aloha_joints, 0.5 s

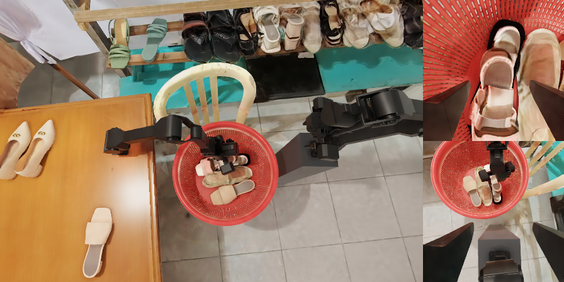R joints 5 41 62 -87 3 6, -3 -276 203, 1 42 -91, 100 -3 0, 71. L joints 0 151 72 11 -2 -19, 9 -41 -218, 4 -36 -93, -94 -33 9, 73. Camera -229 16 921, 27 2 -96, 1 -100 -1
[0.002, 2.638, 1.250, 0.191, -0.035, -0.336, 0.85, 0.094, 0.712, 1.083, -1.520, 0.048, 0.107, 0.82]

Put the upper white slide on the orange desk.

[0.002, 2.740, 1.314, 0.242, -0.038, -0.332, 0.85, 0.074, 0.728, 1.083, -1.519, 0.041, 0.090, 0.82]
